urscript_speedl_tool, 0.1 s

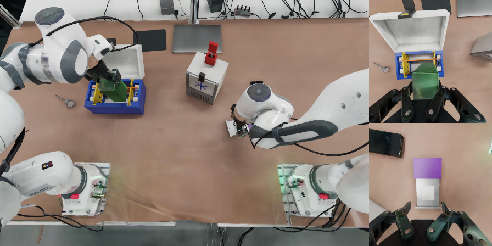R 229 872 274, 0 100 0, 20 0 -98, 85. L -335 676 402, -1 100 6, 100 2 -5, 65. Camera 933, -2 95 31, 100 2 0

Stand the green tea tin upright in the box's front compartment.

speedl(in_tool([0.000, 0.000, 0.000, 0.00, 0.00, 0.00]), a=5) # right
rq_move(1) # right
speedl(in_tool([-0.004, -0.015, 0.041, -0.01, 0.00, -0.07]), a=5) # left
rq_move(179) # left
